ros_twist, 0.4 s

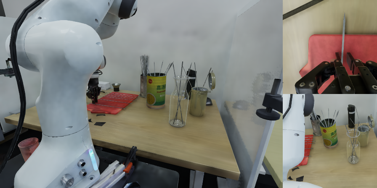R 464 365 35, 0 0 -100, 99 12 0, 20. Camera -218 -335 386, 85 43 -31, 45 -89 0

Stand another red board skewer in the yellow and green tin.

twist: {linear: {x: 0.000, y: 0.001, z: -0.019}, angular: {x: 0.01, y: 0.00, z: 0.00}}
gripper: {position: 0.020}
